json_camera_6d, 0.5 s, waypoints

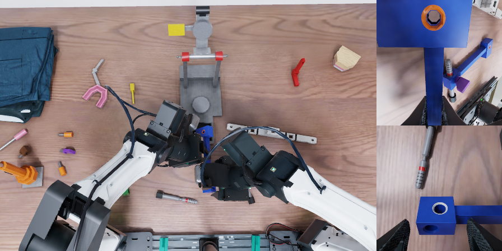R 66 148 797, -51 32 80, -5 -94 34, 49. L 47 81 834, 70 23 68, 72 -26 -65, 11. Camera 891, 0 -33 -94
{"right": {"position": [0.066, 0.148, 0.797], "rotation": [-0.858, -0.137, -0.495, -0.049, -0.938, 0.344], "gripper": 0.049}, "left": {"position": [0.047, 0.081, 0.834], "rotation": [-0.028, -0.936, 0.351, 0.716, -0.264, -0.647], "gripper": 0.011}}

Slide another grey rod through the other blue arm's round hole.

{"right": {"position": [0.066, 0.148, 0.796], "rotation": [-0.859, -0.136, -0.493, -0.048, -0.938, 0.342], "gripper": 0.000}, "left": {"position": [0.047, 0.079, 0.833], "rotation": [-0.032, -0.937, 0.348, 0.716, -0.264, -0.647], "gripper": 0.000}}
